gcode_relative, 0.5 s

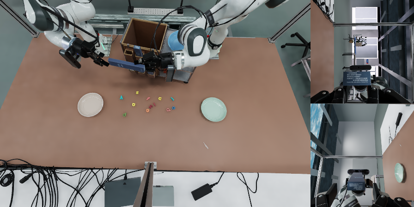R 441 -229 424, 46 89 -1, -1 -1 -100, 68. L 467 -66 428, 18 -98 -1, 1 0 100, 33. Camera 837 26 930, -32 0 -95, -2 100 1

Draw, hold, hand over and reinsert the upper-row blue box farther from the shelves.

T1 G91 G1 X0.1 Y-0.4 Z0.0 A0.2 B0.3 C-0.1 S68.0
T2 G91 G1 X0.1 Y0.0 Z-0.1
